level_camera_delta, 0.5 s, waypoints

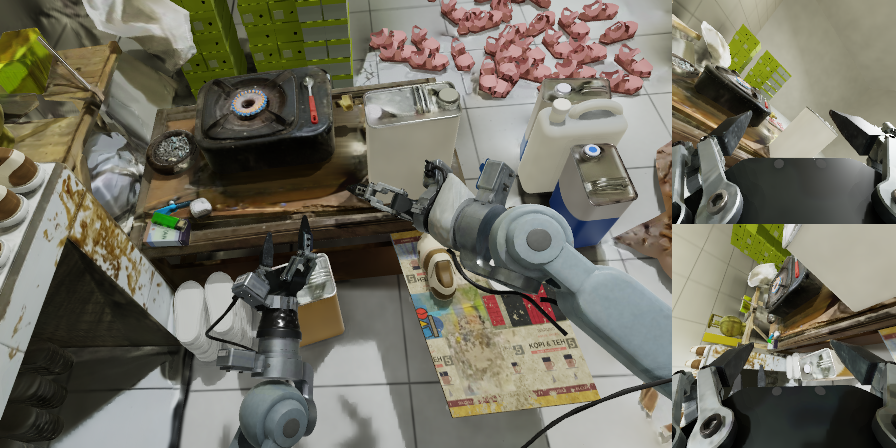R -7 642 457, -67 46 59, 63 77 11, 101. L -143 643 412, 4 -18 98, 71 -69 -15, 101. Camera 1166, -8 84 53, 100 9 0

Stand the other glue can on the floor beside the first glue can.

R654464548498514501500 L647471558510512502500
